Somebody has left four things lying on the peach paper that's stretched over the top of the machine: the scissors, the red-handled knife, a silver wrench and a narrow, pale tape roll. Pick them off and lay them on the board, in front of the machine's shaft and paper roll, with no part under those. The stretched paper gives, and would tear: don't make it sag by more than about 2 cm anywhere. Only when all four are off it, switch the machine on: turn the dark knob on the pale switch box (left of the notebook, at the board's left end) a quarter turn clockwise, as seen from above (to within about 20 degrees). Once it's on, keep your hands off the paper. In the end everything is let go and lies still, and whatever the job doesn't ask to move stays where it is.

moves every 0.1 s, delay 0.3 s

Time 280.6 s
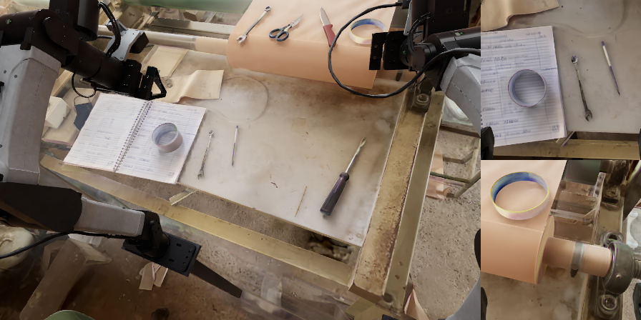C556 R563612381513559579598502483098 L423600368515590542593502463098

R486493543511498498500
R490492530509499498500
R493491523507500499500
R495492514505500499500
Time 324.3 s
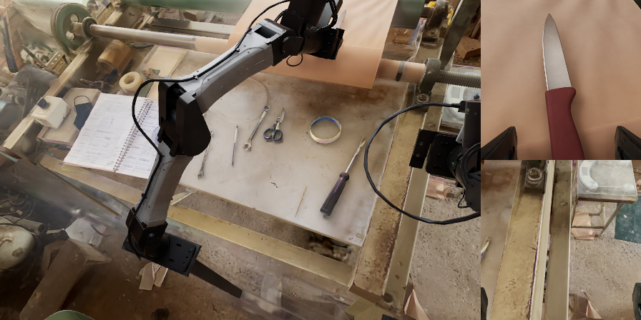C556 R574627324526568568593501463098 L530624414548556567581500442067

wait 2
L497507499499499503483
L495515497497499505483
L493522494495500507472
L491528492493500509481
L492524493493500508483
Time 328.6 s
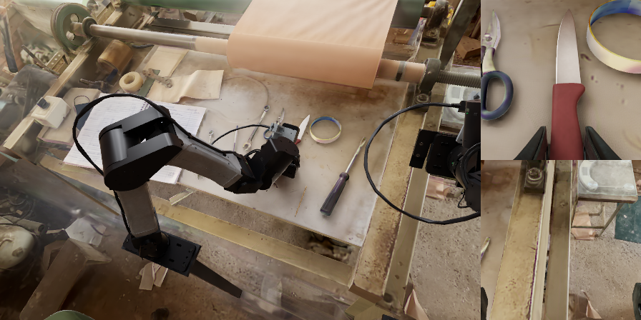C556 R574627324526568568593501463098 L499670362536557574590501456039

L499498500
hold
hold
hold
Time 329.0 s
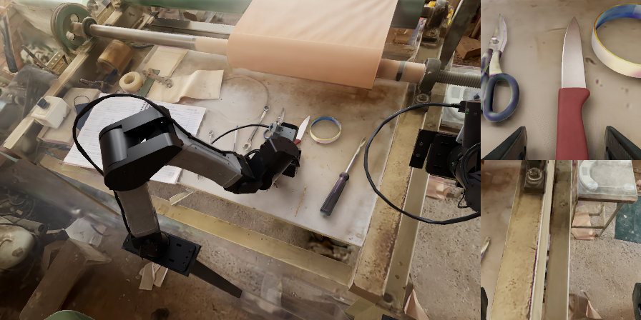C556 R574627324526568568593501463098 L498670363534556576591502458053

hold
hold
hold
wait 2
L501498500
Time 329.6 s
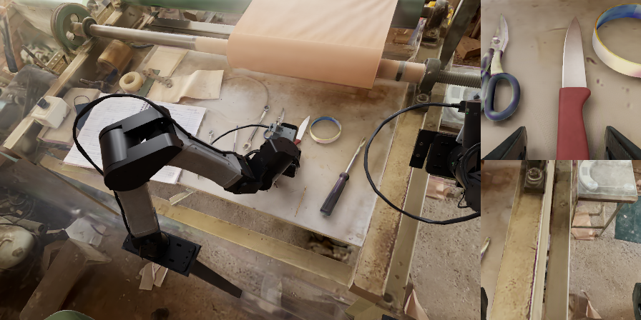C556 R574627324526568568593501463098 L498670363534556576591502458053

L501498500
L496497498498500503500
L491496496497500506500
L486479498497498506500
L483461501498495504500
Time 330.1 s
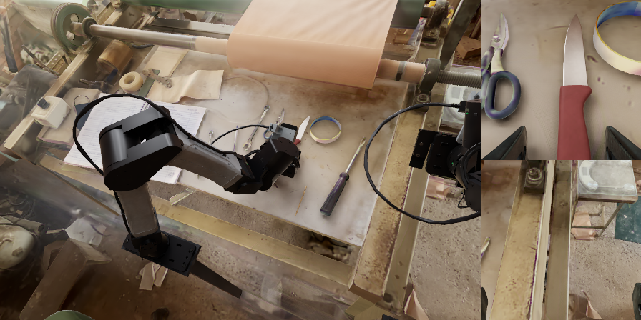C556 R574627324526568568593501463098 L497670363533557575591503458053

L468448510499490501500
L454444517500485499500
L435452522500481501500
L425461523499478503500
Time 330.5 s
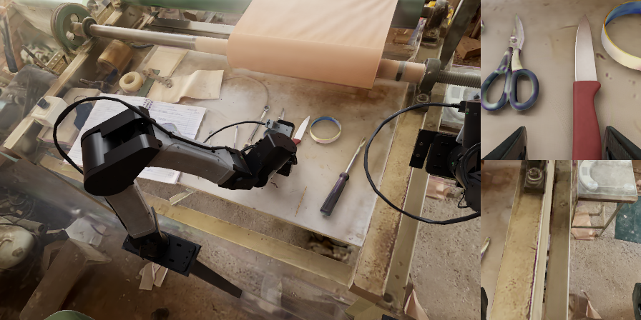C556 R574627324526568568593501463098 L494663361530560574591506459053

L421469522498478504500
L421473522497479503500
L420478523498479502500
L421480524498480501500
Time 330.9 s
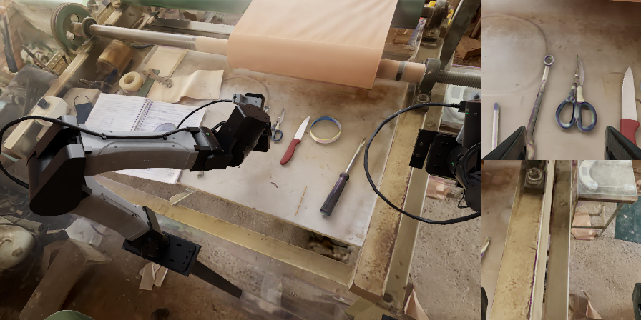C556 R574627324526568568593501463098 L477644369518557580597502477053

L422487524498481501500
L423493524497483501500
L424497523497484501500
L424499523497484501500
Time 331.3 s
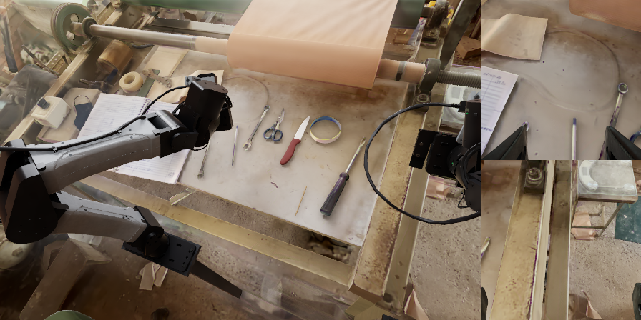C556 R574627324526568568593501463098 L452633378498556583600500503053

L424499523497484501500
L424497524498483500500
L424494526499482500505
L424492529500480499505
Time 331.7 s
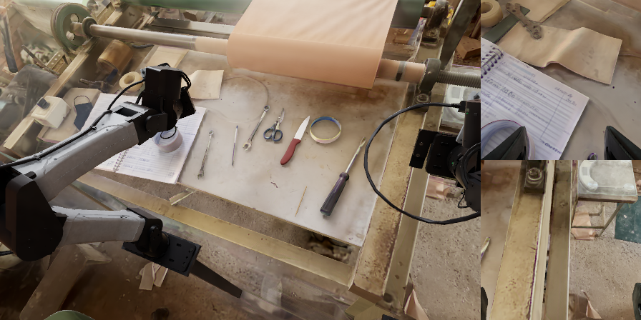C556 R574627324526568568593501463098 L428630386479556580597499525053

L423492530500479499500
L421493529501477499500
L420495527500476499500
L419497524500475499500
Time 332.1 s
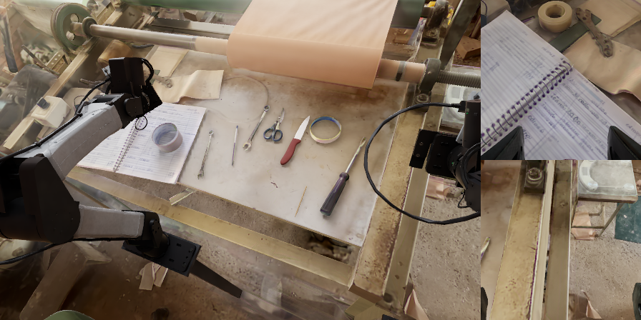C556 R574627324526568568593501463098 L396630393456559568585501553057

L417500519499471500500
L416504513497467500500
L417508509496465499500
L419512506495464499500
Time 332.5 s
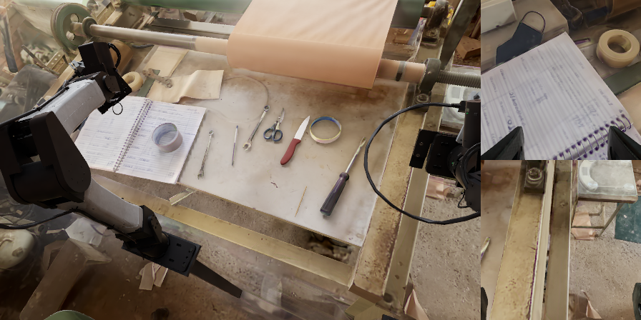C556 R574627324526568568593501463098 L373629401442560555569501572057

L427513504495467499500
L434514503494470499500
L447512503495475499500
L455511503496480499500
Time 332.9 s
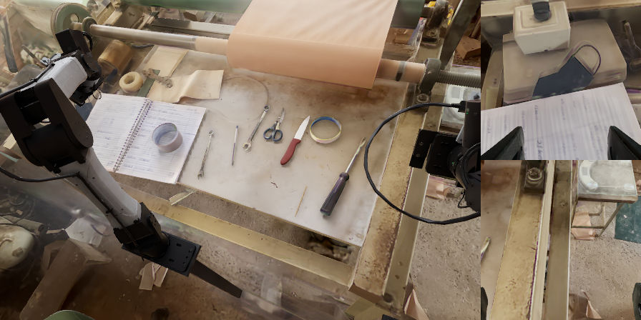C556 R574627324526568568593501463098 L344629410426560529537501593057

L468510501497486500500
L476510500498490500500
L486511497497494500500
L491511496497496500500
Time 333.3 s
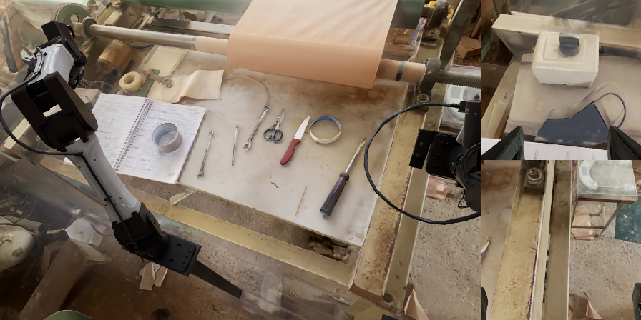C556 R574627324526568568593501463098 L326629416421560511514500599057

L494512495496497499500
L494512496496497499500
L494512497497498500500
L494513497497498500500
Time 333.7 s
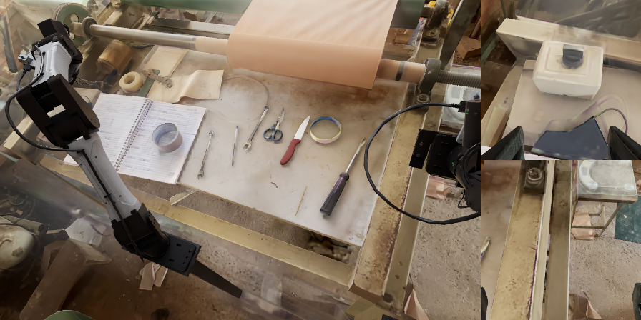C556 R574627324526568568593501463098 L323628417420559508509499600057

L494513497497498500500
L495511498497499500500
L497508499
hold
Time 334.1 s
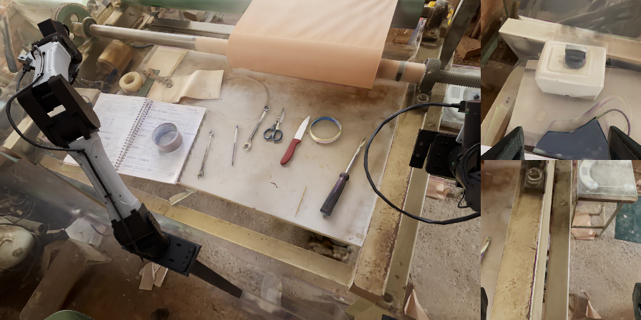C556 R574627324526568568593501463098 L323629417420559506508500600057

L501497500
L501498500
L501497500
L501496501
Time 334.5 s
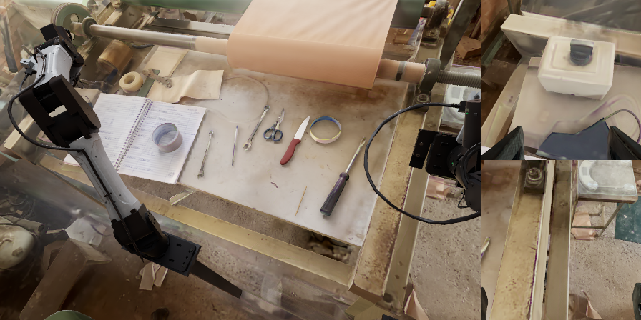C556 R574627324526568568593501463098 L321632416420560504507503600057

L501495501
L501495501
L501495500
L501495500
